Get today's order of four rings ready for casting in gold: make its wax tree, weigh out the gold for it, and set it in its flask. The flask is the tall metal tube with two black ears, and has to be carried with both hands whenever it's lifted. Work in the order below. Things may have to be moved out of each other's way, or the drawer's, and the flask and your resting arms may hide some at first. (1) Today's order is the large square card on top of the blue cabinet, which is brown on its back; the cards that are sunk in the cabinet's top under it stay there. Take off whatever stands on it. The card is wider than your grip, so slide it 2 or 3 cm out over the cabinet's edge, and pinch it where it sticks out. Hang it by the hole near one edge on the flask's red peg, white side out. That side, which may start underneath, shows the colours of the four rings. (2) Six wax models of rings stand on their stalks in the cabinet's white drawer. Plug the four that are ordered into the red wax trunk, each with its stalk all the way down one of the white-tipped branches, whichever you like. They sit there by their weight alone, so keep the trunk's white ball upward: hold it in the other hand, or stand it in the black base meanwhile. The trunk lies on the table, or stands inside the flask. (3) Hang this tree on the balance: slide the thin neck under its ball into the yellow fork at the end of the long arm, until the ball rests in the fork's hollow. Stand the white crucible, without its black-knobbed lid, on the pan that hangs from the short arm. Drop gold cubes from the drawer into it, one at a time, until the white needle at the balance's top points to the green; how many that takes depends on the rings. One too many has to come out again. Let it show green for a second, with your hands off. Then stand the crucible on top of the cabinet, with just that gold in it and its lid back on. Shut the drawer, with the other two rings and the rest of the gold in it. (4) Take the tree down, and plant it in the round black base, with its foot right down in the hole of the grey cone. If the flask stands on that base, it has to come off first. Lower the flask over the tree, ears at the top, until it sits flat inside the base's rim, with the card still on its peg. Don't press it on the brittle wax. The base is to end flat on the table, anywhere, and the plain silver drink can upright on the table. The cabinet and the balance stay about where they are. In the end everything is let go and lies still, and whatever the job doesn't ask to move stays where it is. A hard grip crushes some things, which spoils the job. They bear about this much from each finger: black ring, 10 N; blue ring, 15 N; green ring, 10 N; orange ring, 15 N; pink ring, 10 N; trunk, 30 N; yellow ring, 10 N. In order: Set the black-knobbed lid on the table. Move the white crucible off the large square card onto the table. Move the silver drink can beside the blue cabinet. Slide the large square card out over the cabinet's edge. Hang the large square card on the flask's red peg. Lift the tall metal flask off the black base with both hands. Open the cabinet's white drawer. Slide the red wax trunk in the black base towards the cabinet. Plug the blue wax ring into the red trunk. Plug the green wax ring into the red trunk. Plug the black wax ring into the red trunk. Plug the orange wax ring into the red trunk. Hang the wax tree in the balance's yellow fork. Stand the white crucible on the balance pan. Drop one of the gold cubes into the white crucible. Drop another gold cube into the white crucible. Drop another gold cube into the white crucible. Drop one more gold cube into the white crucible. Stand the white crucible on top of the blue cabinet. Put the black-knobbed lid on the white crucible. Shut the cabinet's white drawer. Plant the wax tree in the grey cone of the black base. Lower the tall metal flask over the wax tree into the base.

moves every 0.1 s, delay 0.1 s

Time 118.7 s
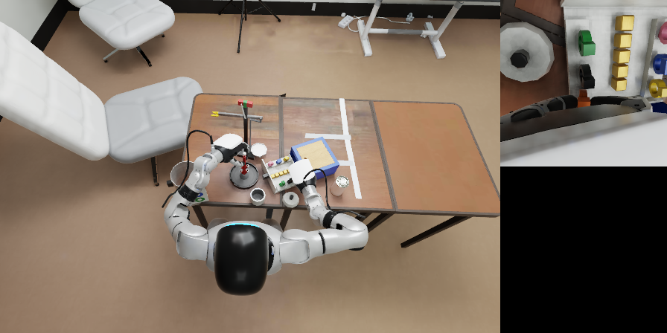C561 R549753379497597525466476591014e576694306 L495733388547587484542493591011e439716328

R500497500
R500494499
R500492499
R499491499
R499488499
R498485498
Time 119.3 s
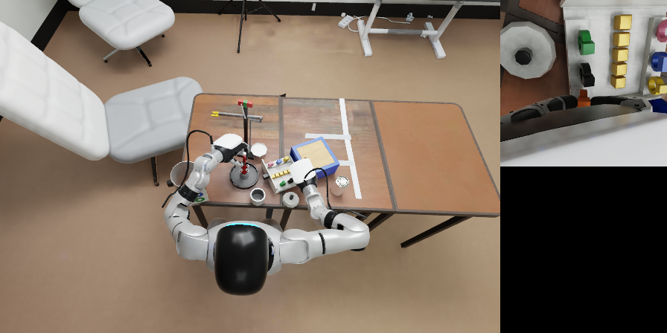C561 R549751378498597524466476591014e576693305 L495733388547587484542493591011e439716328

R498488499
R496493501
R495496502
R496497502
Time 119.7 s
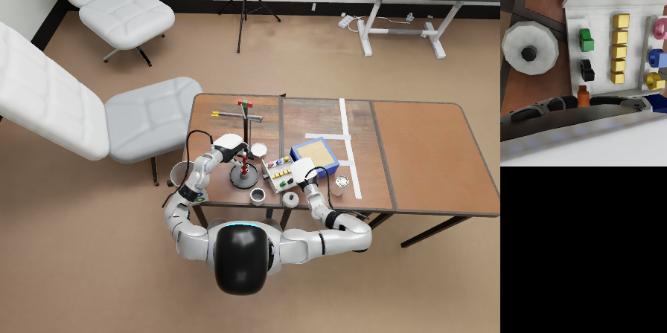C561 R550748377498597524466477591013e577691304 L495733388547587484542493591011e439716328

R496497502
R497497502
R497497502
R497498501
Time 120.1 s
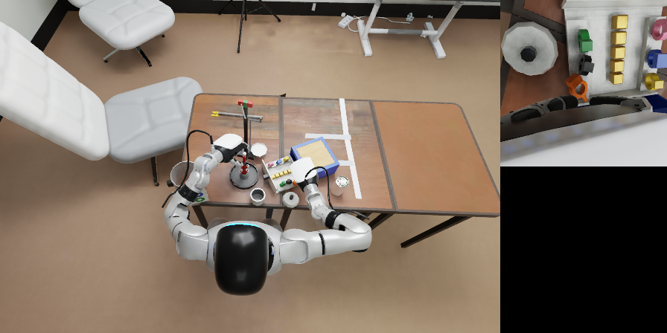C561 R549748377498597524466477591013e576691304 L495733388547587484542493591011e439716328

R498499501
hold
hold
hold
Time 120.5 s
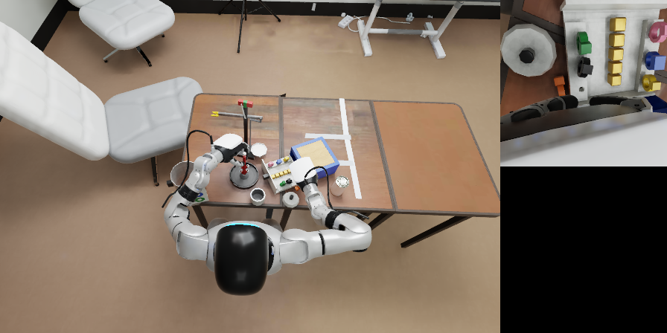C561 R549748378498597525466476591013e576691305 L495733388547587484542493591011e439716328

hold
R499494501498500500506 L500500500500500500525
R499489501496501500506 L500500500500500500525
R496487501493501501500 L494491502500500500514
R497489500492501502500 L488481503
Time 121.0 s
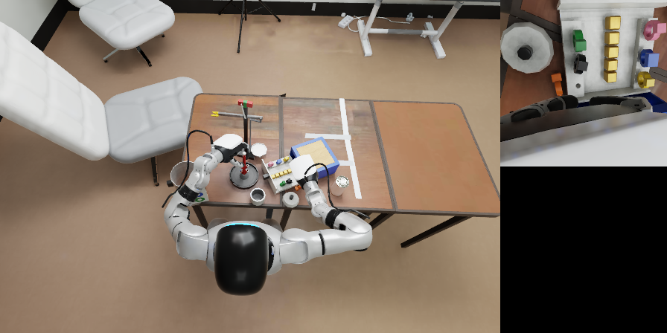C561 R549745379498597523466478591013e576689305 L495733388547587484542494591022e439715328

R495489501492501502500 L483478503499498498500
R495490502492501503500 L484479503499497496500
R491491506491501503512 L483483502499496495500
R489492508491501504512 L482485501500496494500
